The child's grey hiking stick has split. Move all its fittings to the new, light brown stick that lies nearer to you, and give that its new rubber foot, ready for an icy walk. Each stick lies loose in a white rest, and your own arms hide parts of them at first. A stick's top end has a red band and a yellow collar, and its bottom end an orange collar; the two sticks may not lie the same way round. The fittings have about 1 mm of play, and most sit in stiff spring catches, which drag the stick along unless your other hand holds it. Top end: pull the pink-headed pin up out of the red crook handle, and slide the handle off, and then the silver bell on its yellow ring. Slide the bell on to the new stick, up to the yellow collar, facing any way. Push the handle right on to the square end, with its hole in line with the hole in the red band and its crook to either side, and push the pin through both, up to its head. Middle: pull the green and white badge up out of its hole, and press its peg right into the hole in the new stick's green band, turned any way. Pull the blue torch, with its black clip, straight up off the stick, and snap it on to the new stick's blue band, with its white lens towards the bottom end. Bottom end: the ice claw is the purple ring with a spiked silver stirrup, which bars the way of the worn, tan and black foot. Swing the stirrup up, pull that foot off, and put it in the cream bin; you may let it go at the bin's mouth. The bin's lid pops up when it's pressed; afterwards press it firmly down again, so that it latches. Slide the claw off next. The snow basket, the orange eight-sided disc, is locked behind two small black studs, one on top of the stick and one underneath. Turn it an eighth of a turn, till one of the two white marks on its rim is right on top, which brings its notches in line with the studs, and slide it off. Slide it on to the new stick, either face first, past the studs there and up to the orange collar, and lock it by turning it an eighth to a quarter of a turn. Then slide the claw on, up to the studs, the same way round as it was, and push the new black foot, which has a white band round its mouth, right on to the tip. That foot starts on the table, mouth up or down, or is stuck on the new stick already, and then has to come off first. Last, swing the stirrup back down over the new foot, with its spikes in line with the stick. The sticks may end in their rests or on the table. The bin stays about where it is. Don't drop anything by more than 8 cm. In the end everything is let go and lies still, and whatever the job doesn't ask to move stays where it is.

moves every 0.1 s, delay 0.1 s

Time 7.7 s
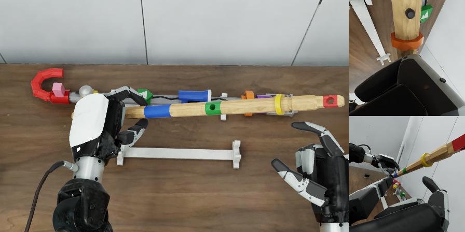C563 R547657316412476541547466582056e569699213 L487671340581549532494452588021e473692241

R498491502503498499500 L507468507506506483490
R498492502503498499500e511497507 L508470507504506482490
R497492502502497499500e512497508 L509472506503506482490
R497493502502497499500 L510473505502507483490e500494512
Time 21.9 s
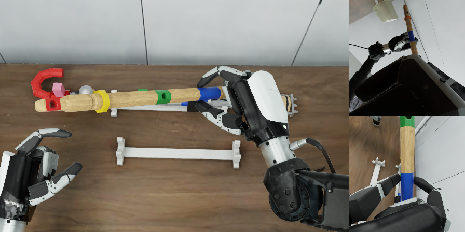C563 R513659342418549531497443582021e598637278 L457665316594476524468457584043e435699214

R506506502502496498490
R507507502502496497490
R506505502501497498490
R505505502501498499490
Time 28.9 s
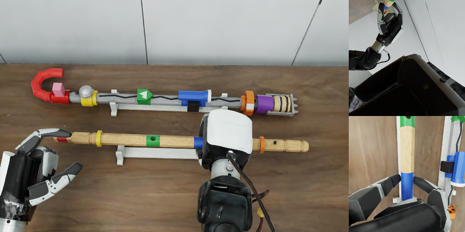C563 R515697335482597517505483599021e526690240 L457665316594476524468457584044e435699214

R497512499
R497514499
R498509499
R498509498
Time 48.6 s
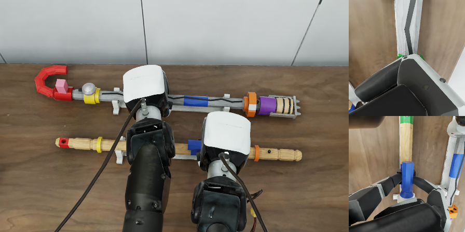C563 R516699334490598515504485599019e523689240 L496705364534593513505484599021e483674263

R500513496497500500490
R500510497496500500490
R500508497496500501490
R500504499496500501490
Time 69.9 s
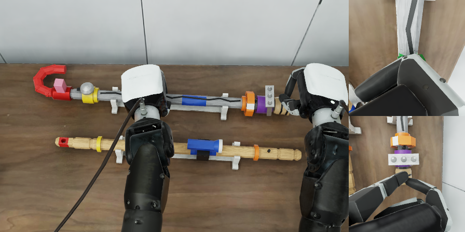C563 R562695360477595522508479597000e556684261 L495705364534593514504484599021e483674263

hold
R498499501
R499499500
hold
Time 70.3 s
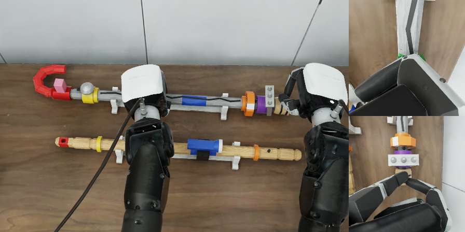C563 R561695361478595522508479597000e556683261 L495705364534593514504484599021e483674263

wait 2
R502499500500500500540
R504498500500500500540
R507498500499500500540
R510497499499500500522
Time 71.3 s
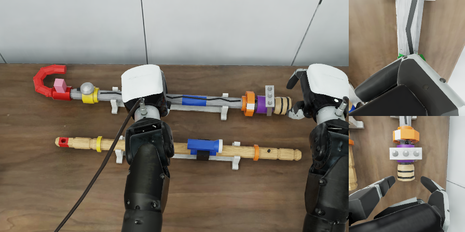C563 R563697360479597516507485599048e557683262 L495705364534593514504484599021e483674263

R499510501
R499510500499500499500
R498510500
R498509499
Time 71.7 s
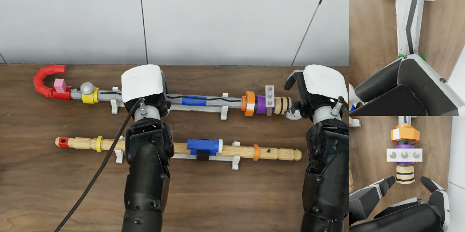C563 R563700361480597516507485599048e557683263 L495705364534593514504484599021e483674263

R499509499
R500510500
R500508499
R500505499
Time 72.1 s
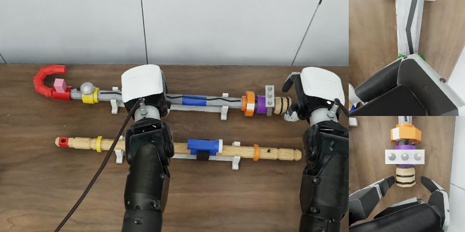C563 R563702361480597516507485599048e557683262 L495705364534593514504484599021e483674263

R500502499
hold
hold
R501502500
R501502499
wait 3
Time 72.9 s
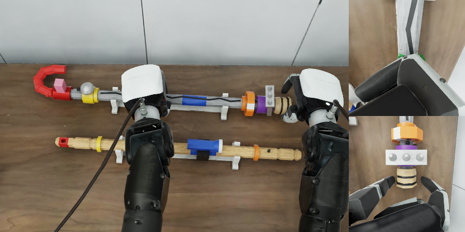C563 R562703360480597515507486599048e557683262 L495705364534593514504484599021e483674263

hold
R500503500
R499506500
R499505500
R499504500499500500460
R499502500499500500460
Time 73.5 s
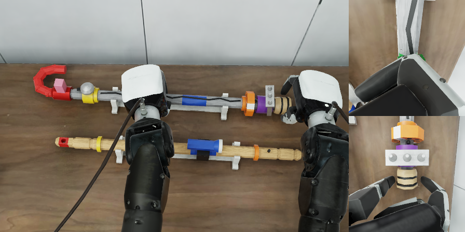C563 R562704360480597515507486599036e557683261 L495705364534593514504484599021e483674263

R499500500500500500469
R500500500500500500469
R500500501500500500469
hold
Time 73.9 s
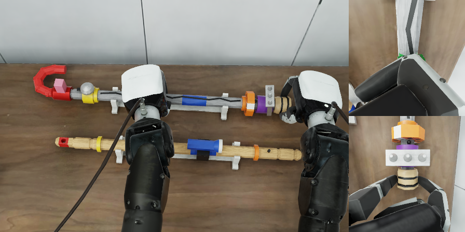C563 R562705360480597515507486599036e557683262 L495705364534593514504484599021e483674263

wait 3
R504500500 L497500500
R509501499 L494500500
R513501499500501499490 L492500500
R517500499500503498490 L490500500
R520500499500504499490 L487500501
R524500499500504500490 L485500502
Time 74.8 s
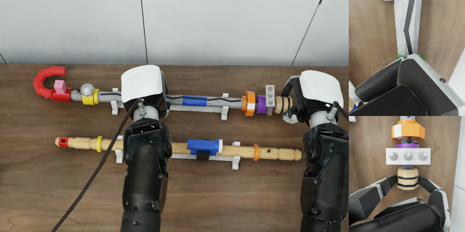C563 R563705360480597515506486599036e559683262 L495705363536593512506484599021e483675263

R528500499500503500490 L484500502
R529500498 L484500502
R519499499500499500490 L489501501
R513499499 L492500501
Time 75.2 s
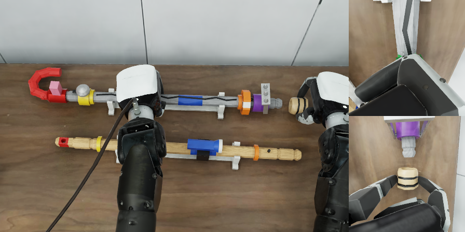C563 R572705360481597515509486599036e562683262 L492705364535593513506484599021e481675263

R508499500 L494501501
R506498500 L497500501
R502498500 L501501500
R500498500 L504500500
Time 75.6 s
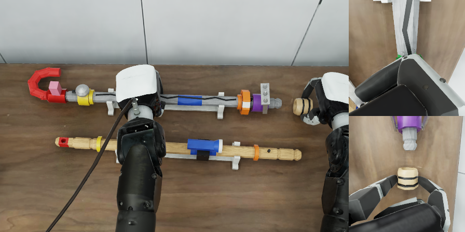C563 R574705360481597514508487599036e564683262 L492705364535593513506484599021e482675263

R501497500 L504501500
R501498500 L506502500
R501498500 L508502499
L507502499
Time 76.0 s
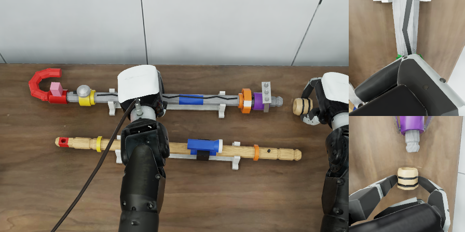C563 R574705360481597514508487599036e564683262 L494705364534593514504483599021e482675263

L504502499
L502502500
R501498500 L501502499
hold
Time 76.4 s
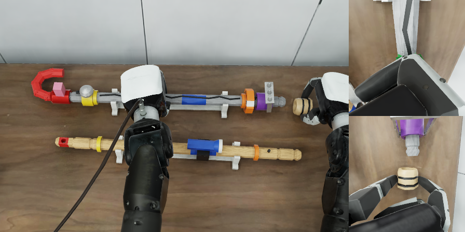C563 R574705360481597515508487599036e564683261 L495705364534593514505483599021e483674263

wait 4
R503485499502500499490
R507471498504501499490
R512455498506502499490
R514448498507503499490
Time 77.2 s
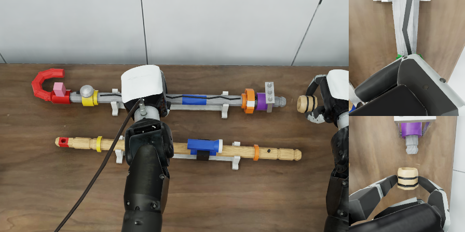C563 R576697358482597518508484598036e566682262 L495705364534593514505484599021e483674263

R515443498508503498490
R515439499509503498490
R518443498509503499490
R522448496509504499490
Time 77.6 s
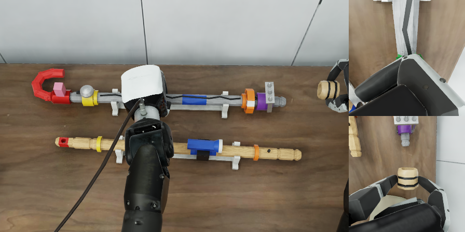C563 R582677356485595527510474596036e570680263 L495705364534593514504484599021e483674263

R530464493508504499490
R534478491507503500490e527498492
R532489492505503500490e526500490
R535498490503503499490
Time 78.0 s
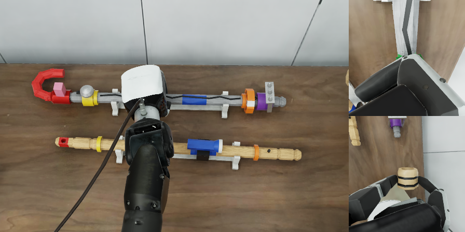C563 R593666353486592536513465593035e576678263 L495705364534593514504484599021e483674263

R536501489504503499490
R536502489504503499490
R538503488503503499490
R538503488503502499490
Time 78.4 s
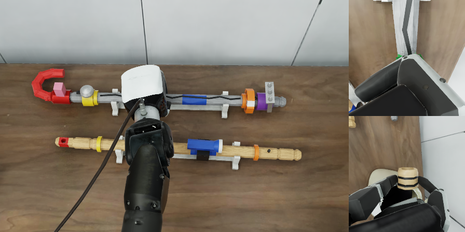C563 R605665350488590542514459590035e584679257 L495705364534593514504484599021e483674263

R539503488504503499490
R537506489503503499490
R531510491502503499490
R525510493502502500490e518500483
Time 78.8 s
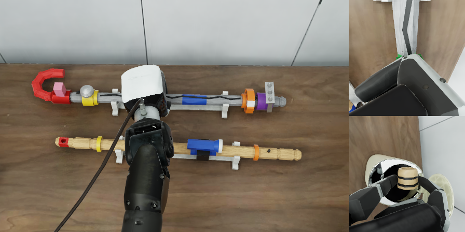C563 R618666345491588547516454588035e591680252 L495705364534593514504484599021e483674263

R517508495e515500485
R512512497
R506514500
R502513501
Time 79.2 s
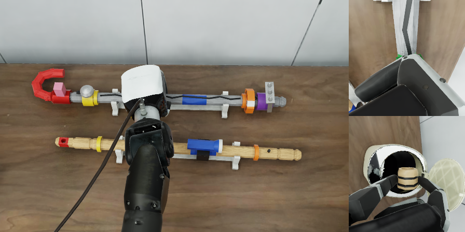C563 R623669344491587549517453586035e594680248 L495705364534593514504484599021e483674263

R501512501
R501511501500500500490
R500509501e505501493
R499509501e506500493
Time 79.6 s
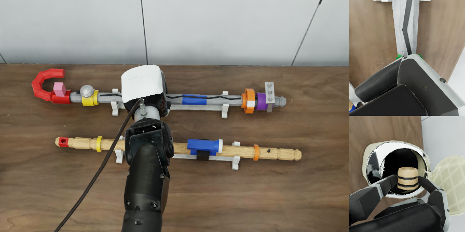C563 R623671344491586549517452586035e594680247 L495705364534593514504484599021e483674263

R500510501
R502508501
R501505501
R501503501
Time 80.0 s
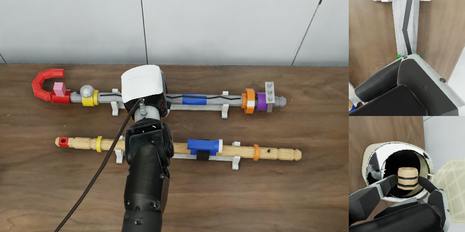C563 R623674345491587549516453587035e595680245 L495705364534593514504484599021e483674263

R500502501
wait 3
R500501500500501500521
R501501500500501500521
R501501500500501500517
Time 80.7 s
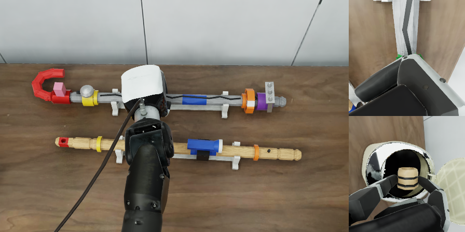C563 R623674345491587549517453587043e595680245 L495705364534593514505484599021e483674263

R500501500500500500506
hold
hold
hold
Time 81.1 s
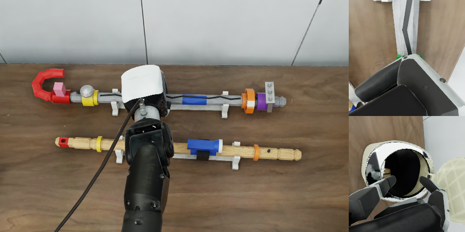C563 R623674345491587549517453586045e595680245 L495705364534593514505484599021e483674263

hold
hold
R498489497
R496478494
R495458493501500500460
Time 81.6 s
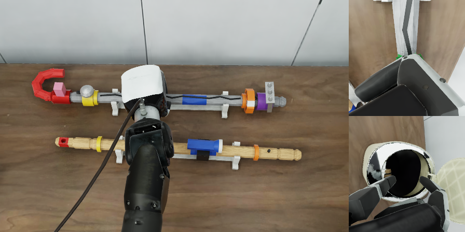C563 R622673344491587548517454587045e596680245 L495705364534593514505484599021e483674263

R497445493502501499460
R500435500504501498474
R501434505504500499500
R505446515500500500500e519463526
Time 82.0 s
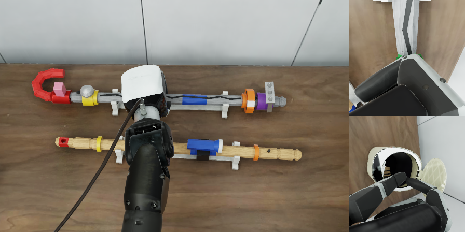C563 R622654342492587548517454587000e600673251 L495705364534593514505484599021e483674263

R508457522497500501500e519457529
R511475530491500501500
R513488535487500502500
R510494530489500502500
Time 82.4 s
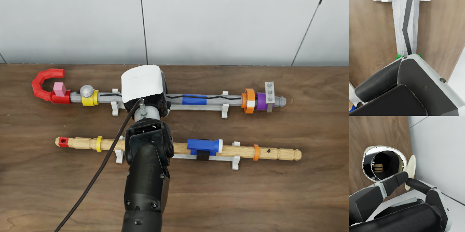C563 R625644350490590541518461590000e605661259 L495705364534593514505484599021e483674263

R508502523490500502500
R507512520489499502500
R501520506494499501500
R496521492500500500500
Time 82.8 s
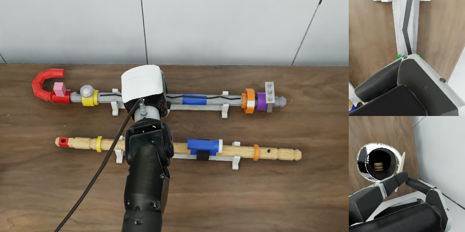C563 R628648359487595527519475595000e606652265 L495705364534593514505484599022e483674263

R492521478506500499500
R488525469509500499500e502548461
R491522474506501499500e501537466
R493528475504501499500
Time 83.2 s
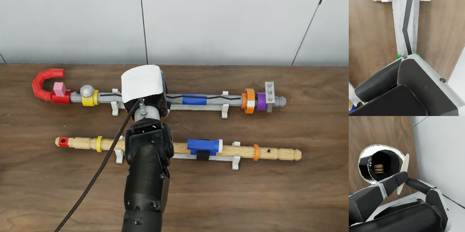C563 R624653351490592539518464591000e605663257 L495705364534593514505484599022e483674263

R492530475506500499500
R494525480504500500500
R495530483
R494532484501500500500
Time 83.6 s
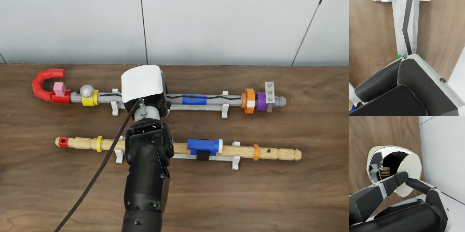C563 R622662344491590543518459589000e603673247 L495705364534593514505484599022e483674263

R495526487
R496533490
R498535493
R499534495
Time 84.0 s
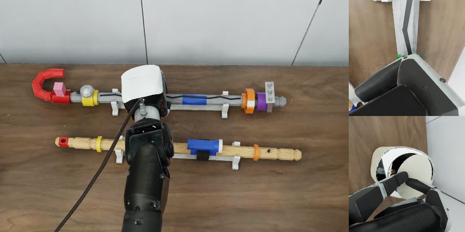C563 R620671341491588546517456588000e600679241 L495705364534593514505484599022e483674263

R499532496
R500526499
R500524500
R500522499
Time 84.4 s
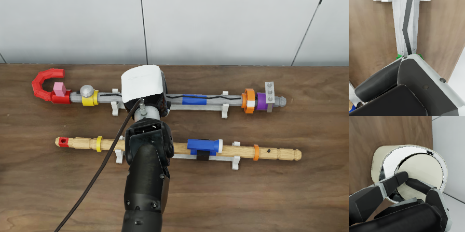C563 R620680341491588546517455588000e597682238 L495705364534593514505484599022e483674263

R500521499
R500517499
R499516498497501501500
R499511497496501501500
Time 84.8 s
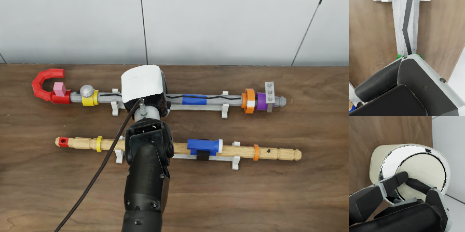C563 R621681341492587548517453587000e597683238 L495705364534593514505484599022e483674263

R499506497496500501500
R498494497496500501500
R499482498497500501500
R500478500
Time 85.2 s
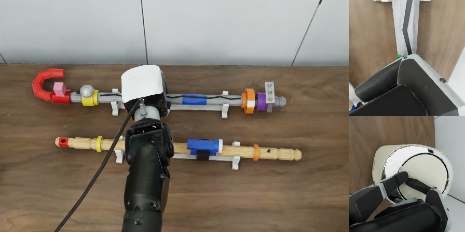C563 R620680340491590544517458589000e597682238 L495705364534593514505484599022e483674263

R501478501
R500485502
R501492501
R501497501
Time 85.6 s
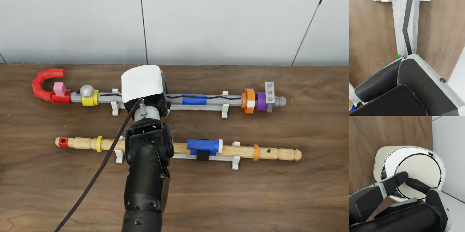C563 R620676340491589544517458589000e599681240 L495705364534593514505484599022e483674263

R501498501
R500497501
R500497501
R500498501
R501498501
R501498501
R500497500
R500497500
R501498501
R501498501
R501498501
R501497501
R500497501
R500497501
R500497501
R501498501
R501498501
R500498500
R501498500
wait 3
R499488501
R497478501499499501500
R484473506499498502540
R474474510499497503540
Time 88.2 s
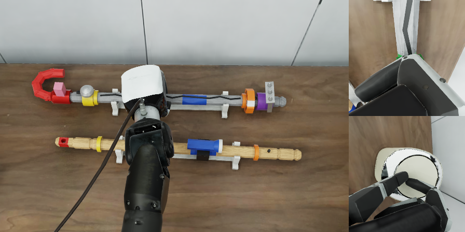C563 R619670340489590542518460590011e599679242 L495705364534593514505484599022e483674263

R477484509500497502540
R473493509499497502538
R468499510498497502529
R462500512498496503514e476504520
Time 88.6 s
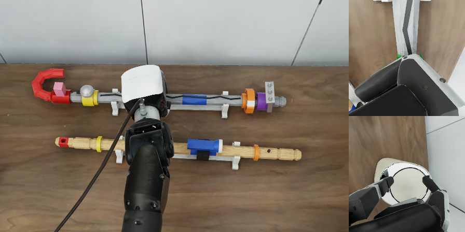C563 R610667343485590540516463591064e596678248 L495705364534593514505484599022e483674263

R459498513498496503505e472504521
R459497513498496504500
R460496513499496504500
R460497513499496504500
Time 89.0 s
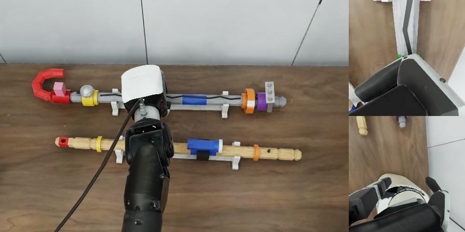C563 R596667348479591536514466593065e588678255 L495705364534593514505484599022e483674263

R459498512498496503500
R460499512497496503500e470499519
R460498512498496503500e467498519
R457497513498496504500
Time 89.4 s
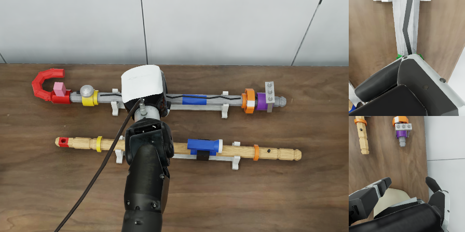C563 R582667353474591532512470595065e580678261 L495705364534593514505484599022e483674263

R459498512498496504500
R459499512498496504500
R460500512497496504500
R461500511497496503500e467494515
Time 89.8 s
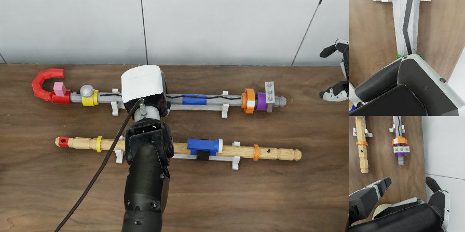C563 R568667357468590528509473596065e570677267 L495705364534593514505484599022e483674263

R462506511497496504500e465495511
R460511511497495505500
R473512508497496503500
R486521504497496502500
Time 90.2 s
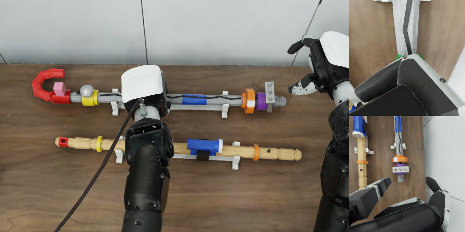C563 R555671361461589522506478597065e561676269 L495705364534593514505484599022e483674263

R492530503498496503500
R495533501497497503500e492508492
R497540498496498503500e493509491
R497540499497497503500
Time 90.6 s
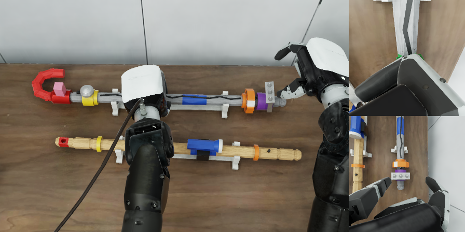C563 R553680363458588520502479598065e559678268 L495705364534593514505484599022e483674263

R498539499497497502500
R498537498497499501500
R496530499
R495529499497499500500
